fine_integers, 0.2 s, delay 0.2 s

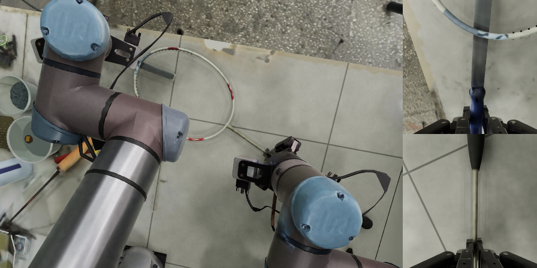R 398 -75 33, 3 6 -100, -91 42 0, 7. L 574 374 46, 5 40 -92, -99 15 1, 19. Camera 500 55 642, -13 6 -99, 18 -98 -9
39817,-7528,3285,-16594,25960,556,721,57441,37402,4611,-18294,21328,3895,1860

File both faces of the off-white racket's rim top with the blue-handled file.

39817,-7542,3289,-16596,25955,557,12,56850,33781,4559,-18460,21489,3553,32
